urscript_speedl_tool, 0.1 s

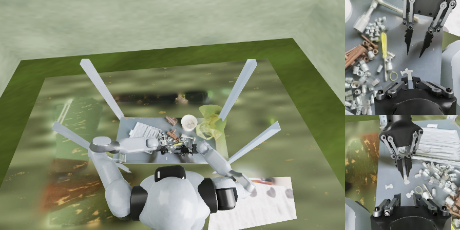R -9 1320 367, -73 68 9, 12 0 99, 27. L -69 1324 371, 36 93 5, 16 0 -99, 11. Camera 1400, -2 87 49, 100 2 0

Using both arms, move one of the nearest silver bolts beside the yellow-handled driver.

speedl(in_tool([0.007, 0.007, 0.024, 0.10, 0.02, -0.09]), a=5) # right
rq_move(180) # right
speedl(in_tool([0.010, -0.006, -0.006, -0.13, 0.01, 0.25]), a=5) # left
rq_move(255) # left
